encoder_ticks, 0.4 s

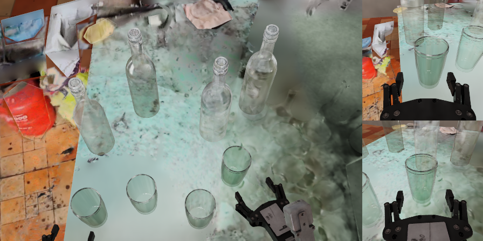R joints -24 12 -4 -97 6 -8 19, 418 -146 91, 89 43 -17, 44 -90 0, 70. L joints 45 3 -7 -106 -4 -18 -18, 320 235 88, 97 -16 -19, -16 -99 -1, 70. Camera 145 0 862, 50 2 -86, 2 -100 -1
1775,2180,2006,947,2119,1954,2260,70,2560,2082,1970,843,2005,1840,1848,70

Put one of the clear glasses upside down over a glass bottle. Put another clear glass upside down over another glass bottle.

1781,2185,1993,965,2122,1939,2253,70,2559,2086,2005,861,2013,1818,1885,70
